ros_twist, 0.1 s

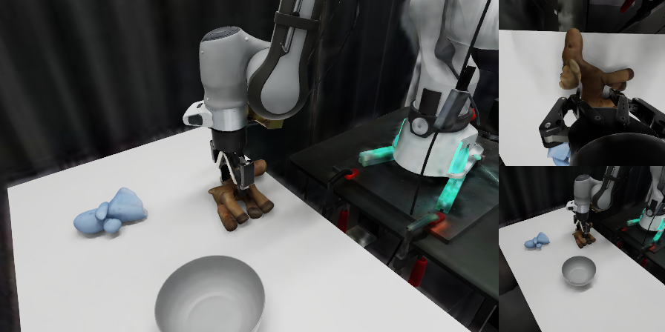R 424 -191 46, -1 -1 -100, -6 100 -1, 71. Camera 699 365 519, -41 -72 -56, -85 52 -5

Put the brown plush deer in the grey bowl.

twist: {linear: {x: 0.000, y: 0.002, z: -0.015}, angular: {x: 0.00, y: 0.00, z: 0.00}}
gripper: {position: 0.072}
